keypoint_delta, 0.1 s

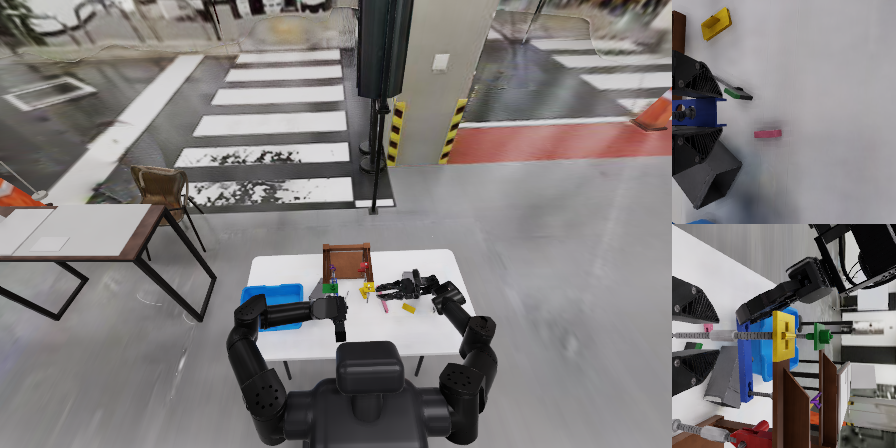R 162 1173 579, -96 27 -2, -2 0 100, 24. L -32 1244 537, -4 92 39, -100 0 -9, 26. Camera 1376, -2 76 65, 100 3 0

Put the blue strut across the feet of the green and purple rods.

R500500500500500495500500504 L499498506525500503474499498
